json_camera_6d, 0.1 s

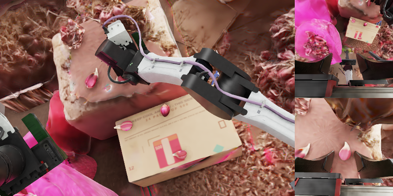R -53 -138 997, -11 -48 87, 89 -44 -13, 73. L -204 134 577, 4 -1 100, 82 -57 -4, 87. Camera 1114, -31 -38 -87
{"right": {"position": [-0.053, -0.138, 0.997], "rotation": [-0.441, -0.760, -0.477, 0.890, -0.436, -0.129], "gripper": 0.073}, "left": {"position": [-0.204, 0.134, 0.577], "rotation": [-0.566, -0.824, 0.013, 0.824, -0.566, -0.036], "gripper": 0.087}}

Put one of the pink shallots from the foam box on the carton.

{"right": {"position": [-0.045, -0.132, 1.003], "rotation": [-0.461, -0.769, -0.442, 0.882, -0.453, -0.130], "gripper": 0.072}, "left": {"position": [-0.204, 0.134, 0.577], "rotation": [-0.566, -0.824, 0.013, 0.824, -0.566, -0.036], "gripper": 0.087}}
